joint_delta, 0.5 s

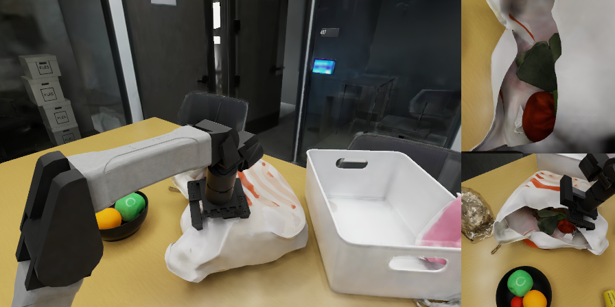R joints -12 119 116 -75 -21 -55, 419 -57 89, 26 32 -91, 72 -69 -4, 74. Camera 72 -319 510, 74 49 -46, 54 -84 -2

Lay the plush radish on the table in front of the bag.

R526515433624510539499
